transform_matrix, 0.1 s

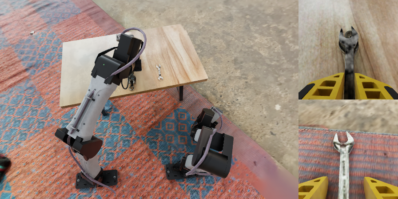R 256 -406 14, 51 -60 -62, -76 -65 0, 40. L 429 1 353, 76 -6 -65, -6 -100 2, 10. Camera -39 -49 876, 46 -2 -89, -9 -100 -2
right matrix: 0.400 -0.764 0.506 0.256 -0.474 -0.645 -0.599 -0.406 0.785 0.000 -0.620 0.014; gripper: 0.040
left matrix: 0.651 -0.056 0.757 0.429 -0.021 -0.998 -0.056 0.001 0.759 0.020 -0.651 0.353; gripper: 0.010

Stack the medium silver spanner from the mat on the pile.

right matrix: 0.398 -0.764 0.508 0.256 -0.473 -0.646 -0.599 -0.406 0.786 -0.002 -0.618 0.014; gripper: 0.000
left matrix: 0.656 -0.056 0.753 0.429 -0.026 -0.998 -0.052 0.000 0.755 0.014 -0.656 0.348; gripper: 0.000
